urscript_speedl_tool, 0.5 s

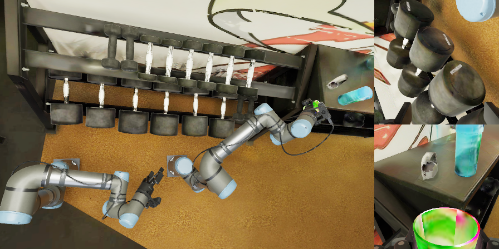R 962 943 316, 76 42 50, 53 3 -84, 64. L 166 1253 -19, 49 49 72, -49 84 -24, 84. Camera 1757, 25 95 19, 97 -26 0

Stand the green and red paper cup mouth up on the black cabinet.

speedl(in_tool([0.123, 0.059, 0.185, 0.05, 0.46, -0.07]), a=5) # right
rq_move(187) # right
speedl(in_tool([0.000, 0.000, 0.000, 0.00, 0.00, 0.00]), a=5) # left
rq_move(11) # left
